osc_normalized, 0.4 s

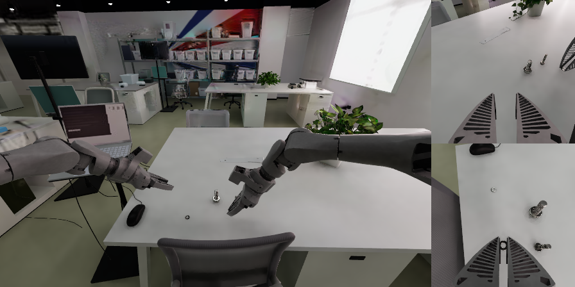R 547 -33 63, 14 44 -89, 96 -29 1, 13. L 622 235 139, 47 -53 -70, -75 -66 0, 43. Base. Camera 43 25 630, 89 0 -45, 0 -100 0

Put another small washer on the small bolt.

[0.274, -0.284, 0.151, 0.322, -0.129, -0.233, 0.83, 0.000, 0.000, 0.000, 0.000, 0.000, 0.000, 0.27, 0.000, 0.000, 0.000]
